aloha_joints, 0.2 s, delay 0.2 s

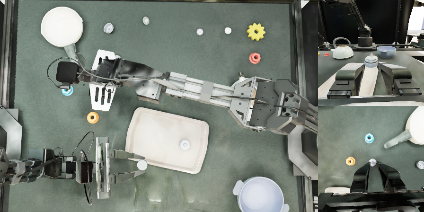R joints -15 53 -44 4 57 -12, 153 168 37, 4 41 -91, 100 -8 0, 16. L joints -16 28 57 -15 -88 2, -55 40 95, 1 -100 8, -100 -1 0, 24. Camera 7 17 856, 11 -3 -99, 0 -100 3
[-0.286, 0.487, 0.998, -0.269, -1.543, 0.036, 0.48, -0.256, 0.921, -0.769, 0.064, 0.987, -0.202, 0.32]

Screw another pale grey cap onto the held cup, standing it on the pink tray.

[-0.286, 0.487, 0.998, -0.269, -1.543, 0.036, 0.30, -0.254, 0.929, -0.742, 0.065, 0.969, -0.205, 0.35]
